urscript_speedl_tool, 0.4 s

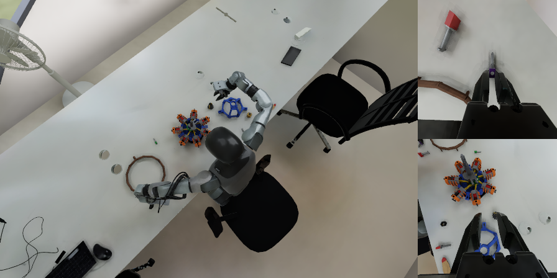R 36 1035 573, -62 76 -22, -33 0 94, 25. L -270 1220 31, 26 96 -6, -15 -2 -99, 9. Camera 1235, -1 95 30, 100 1 0

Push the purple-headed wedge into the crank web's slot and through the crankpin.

speedl(in_tool([0.012, -0.009, 0.021, -0.03, 0.09, 0.01]), a=5) # right
rq_move(174) # right
speedl(in_tool([0.008, -0.004, -0.025, 0.01, 0.00, 0.00]), a=5) # left
rq_move(255) # left
